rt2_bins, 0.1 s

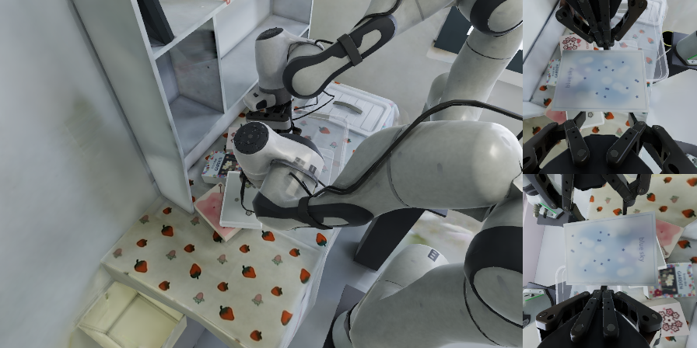R 403 -36 230, -20 15 -97, 97 17 -18, 0. L 372 102 224, 2 -35 -94, -98 -21 6, 88. Camera 153 578 989, 28 -53 -80, -89 -46 0

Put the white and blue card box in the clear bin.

0 124 108 128 129 128 129 255 124 108 129 128 129 129 1
